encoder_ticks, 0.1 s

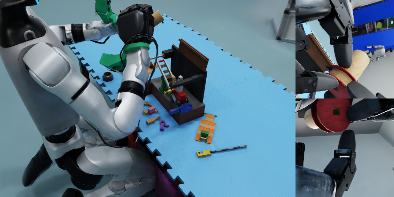R joints -27 -33 33 -18 -70 -4 -33, 308 14 289, 80 53 -28, -19 67 72, 53, tips 3 53 128, 0 116 121, -42 46 51. L joints -29 38 -28 6 -46 -11 -4, 329 38 292, -20 -97 12, -86 11 -51, 17, tips -4 -77 126, -5 -101 122, -46 -48 60. Camera -94 -681 655, 41 67 -62, 85 -53 0
1743,1672,2426,1847,1246,2006,1674,53,3,53,128,0,116,121,-42,46,51,1717,2483,1727,2118,1522,1928,2007,17,-4,-77,126,-5,-101,122,-46,-48,60

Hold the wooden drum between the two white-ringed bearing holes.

1765,1651,2410,1801,1257,2012,1691,60,3,54,128,0,116,121,-42,46,51,1719,2488,1731,2127,1515,1936,2005,0,-4,-77,126,-5,-101,122,-46,-48,60
